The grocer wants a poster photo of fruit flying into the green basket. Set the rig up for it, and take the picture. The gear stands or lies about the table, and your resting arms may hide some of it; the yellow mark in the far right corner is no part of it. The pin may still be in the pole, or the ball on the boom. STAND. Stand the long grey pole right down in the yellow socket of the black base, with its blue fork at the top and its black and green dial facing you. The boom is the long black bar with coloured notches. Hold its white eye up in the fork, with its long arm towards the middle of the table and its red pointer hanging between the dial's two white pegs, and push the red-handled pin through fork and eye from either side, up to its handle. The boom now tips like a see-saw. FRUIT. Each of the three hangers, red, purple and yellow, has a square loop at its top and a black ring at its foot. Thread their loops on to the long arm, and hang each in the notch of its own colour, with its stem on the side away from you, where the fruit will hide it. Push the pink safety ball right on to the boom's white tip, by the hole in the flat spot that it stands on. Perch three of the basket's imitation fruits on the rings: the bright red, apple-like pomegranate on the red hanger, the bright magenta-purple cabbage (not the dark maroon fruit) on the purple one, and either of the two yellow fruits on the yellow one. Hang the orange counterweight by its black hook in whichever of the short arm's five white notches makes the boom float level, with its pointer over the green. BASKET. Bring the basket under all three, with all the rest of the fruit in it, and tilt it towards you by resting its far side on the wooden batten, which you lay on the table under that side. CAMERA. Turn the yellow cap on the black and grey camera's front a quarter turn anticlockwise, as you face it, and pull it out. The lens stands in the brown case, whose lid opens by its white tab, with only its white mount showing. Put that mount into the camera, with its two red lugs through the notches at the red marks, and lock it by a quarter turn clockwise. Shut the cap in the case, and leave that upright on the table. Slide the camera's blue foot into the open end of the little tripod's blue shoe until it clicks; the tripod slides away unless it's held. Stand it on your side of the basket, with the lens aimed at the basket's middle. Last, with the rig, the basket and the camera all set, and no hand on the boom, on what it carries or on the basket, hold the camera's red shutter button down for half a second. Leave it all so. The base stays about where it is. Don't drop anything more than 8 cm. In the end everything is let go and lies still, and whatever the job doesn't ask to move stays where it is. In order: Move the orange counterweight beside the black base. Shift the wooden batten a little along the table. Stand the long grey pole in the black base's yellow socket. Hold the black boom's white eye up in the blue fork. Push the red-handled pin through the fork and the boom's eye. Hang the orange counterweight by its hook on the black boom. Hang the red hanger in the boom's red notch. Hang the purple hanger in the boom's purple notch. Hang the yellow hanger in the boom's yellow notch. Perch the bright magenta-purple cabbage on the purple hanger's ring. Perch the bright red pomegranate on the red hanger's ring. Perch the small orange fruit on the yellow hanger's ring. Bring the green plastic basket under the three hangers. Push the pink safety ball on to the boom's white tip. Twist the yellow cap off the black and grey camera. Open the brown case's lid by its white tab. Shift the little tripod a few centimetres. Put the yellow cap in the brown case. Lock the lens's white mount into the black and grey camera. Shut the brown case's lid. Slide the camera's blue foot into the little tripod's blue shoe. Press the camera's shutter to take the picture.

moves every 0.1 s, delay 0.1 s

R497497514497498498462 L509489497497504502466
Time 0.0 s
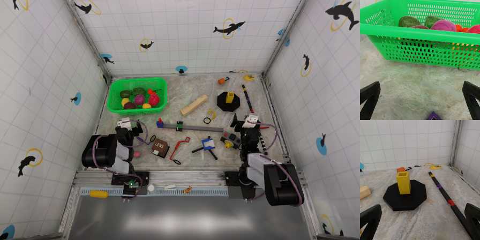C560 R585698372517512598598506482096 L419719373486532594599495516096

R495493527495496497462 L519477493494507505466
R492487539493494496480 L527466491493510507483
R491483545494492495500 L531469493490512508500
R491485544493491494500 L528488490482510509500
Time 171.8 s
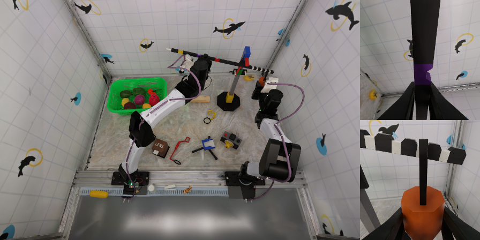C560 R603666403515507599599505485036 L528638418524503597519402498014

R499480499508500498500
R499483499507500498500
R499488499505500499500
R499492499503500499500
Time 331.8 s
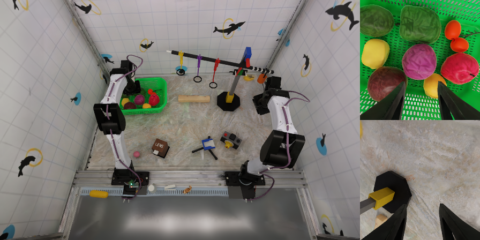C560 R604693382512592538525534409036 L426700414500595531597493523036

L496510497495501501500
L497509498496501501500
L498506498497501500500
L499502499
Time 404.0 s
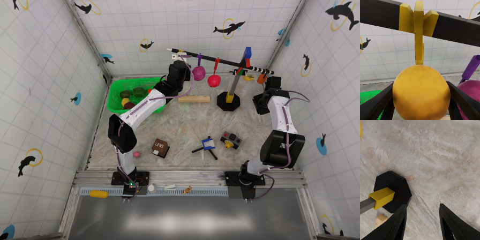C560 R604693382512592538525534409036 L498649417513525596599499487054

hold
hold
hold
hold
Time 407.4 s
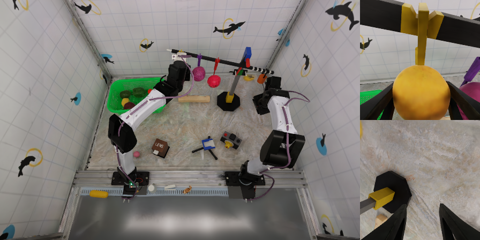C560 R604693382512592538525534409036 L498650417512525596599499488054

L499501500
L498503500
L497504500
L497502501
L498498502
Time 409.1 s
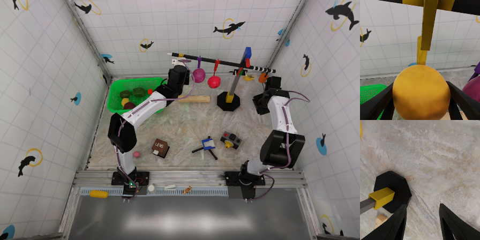C560 R604693382512592538525534409036 L497658418510528595599501489054

L503490501503501498500
L503490501503501498500
L503491501503501498500
L502493500
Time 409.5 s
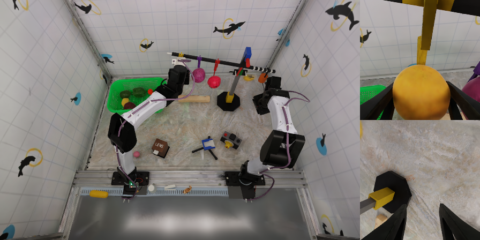C560 R604693382512592538525534409036 L497657418510527596599500489054

L502494500
L501496500
L501498499
L500498499
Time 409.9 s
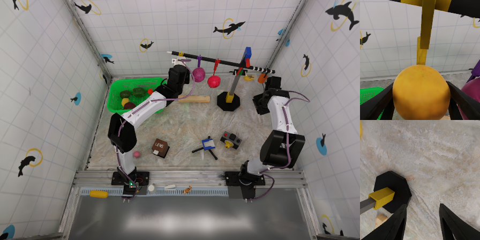C560 R604693382512592538525534409036 L497656418511526596599499489054

L500498499
L500498499
L500498499
L500498499
L500498499
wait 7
L500498500500500500520
L500498500500500500520
L500498500500500500512
hold
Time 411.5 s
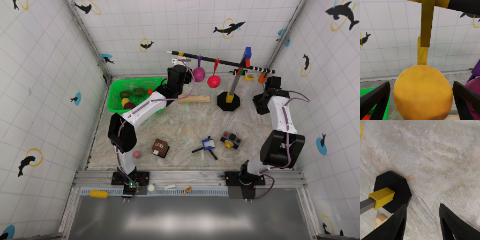C560 R604693382512592538525534409036 L497656418511526596599500489072

hold
hold
hold
hold
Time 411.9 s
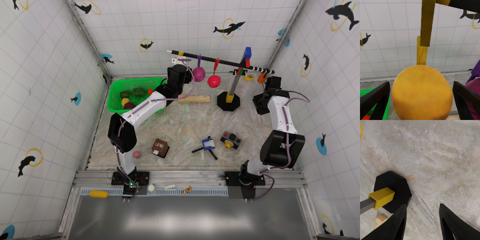C560 R604693382512592538525534409036 L497656418511525596599499489073

L500501499
L500501498
L500500494
L499499492500500500500
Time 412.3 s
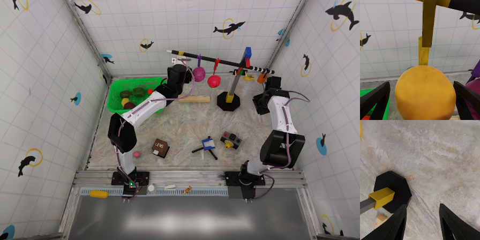C560 R604693382512592538525534409036 L497655418511525596599499489073

L498497486
L497497481
L497499474
L497503470
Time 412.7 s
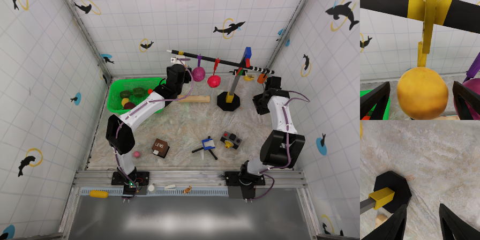C560 R604693382512592538525534409036 L497652415513523596599498487073

L494506467497498502500
L491508465496498503500
L484513468495499506500
L478518471494500509500
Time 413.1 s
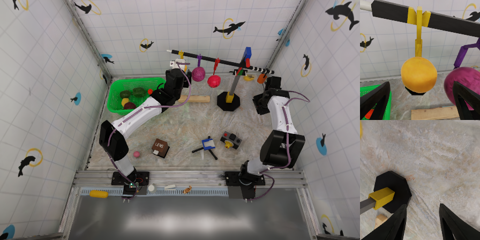C560 R604693382512592538525534409036 L496648404515523596599499485073

L471529478492503514500
L468537483490507519500
L467544488488511523500
L464547492487512525500
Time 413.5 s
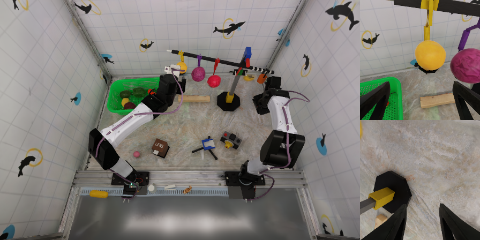C560 R604693382512592538525534409036 L489651398516529594598508481073

L465548491487514525500
L468550489486516526500
L468549488486517526500
L468549487486517526500
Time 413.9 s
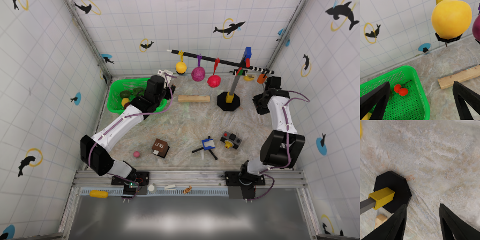C560 R604693382512592538525534409036 L476659397518541589591526469073

L468549486486518525500
L468550485485518525500
L468549485485518525500
L468550484485518525500
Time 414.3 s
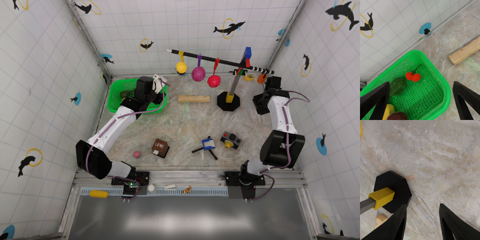C560 R604693382512592538525534409036 L464668395518554582578542455073

L468551483485518525500
L467551483484518524500
L478541485487514517500
L477540485487514517500
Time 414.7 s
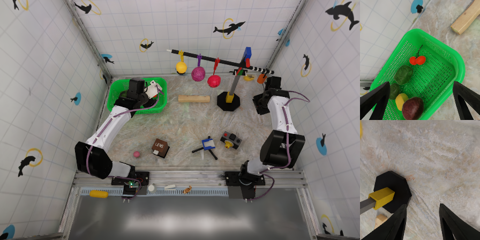C560 R604693382512592538525534409036 L453676393515566574560553440073

L475544484486514519500
L467550483484515522500
L464553482483515523500
L466554482483515522500
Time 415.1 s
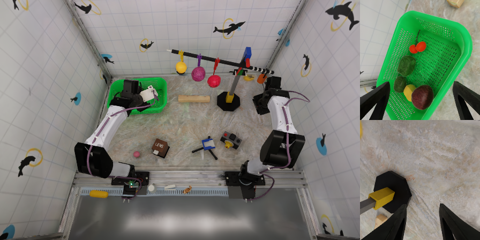C560 R604693382512592538525534409036 L443682391510574567540559430073

L471553482483514520500
L476550484483512517500
L484543486485509512500
L485540487486507510500
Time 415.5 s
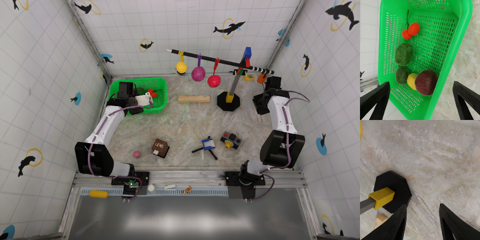C560 R604693382512592538525534409036 L435688390504579561522559422073

L485539486486506509500
L485540486486505509500
L486540486486504508500
L487539486487503507500
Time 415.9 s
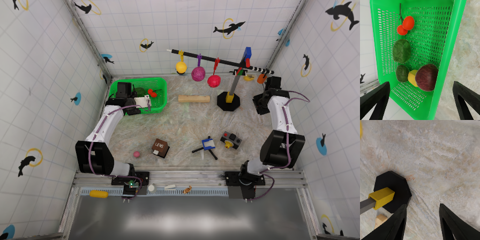C560 R604693382512592538525534409036 L432690389502581559513558420073

L489536487487501506500
L489535487488501506500
L488535487488501506500
L487535486488501506500
